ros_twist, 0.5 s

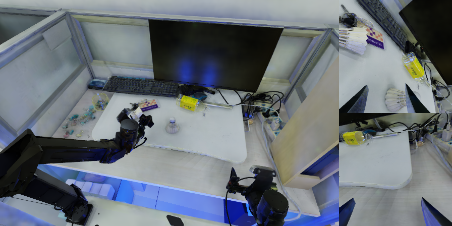R 227 -268 51, 93 16 -33, 11 -98 -18, 88. L 368 143 90, 94 -10 -34, 23 -57 79, 49. Camera -93 -57 686, 65 14 -74, 20 -98 -1

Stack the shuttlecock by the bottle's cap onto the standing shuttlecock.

right_twist: {linear: {x: 0.000, y: 0.000, z: 0.000}, angular: {x: 0.00, y: 0.00, z: 0.00}}
right_gripper: {position: 0.088}
left_twist: {linear: {x: 0.019, y: 0.057, z: 0.008}, angular: {x: -0.45, y: 0.41, z: 0.42}}
left_gripper: {position: 0.050}
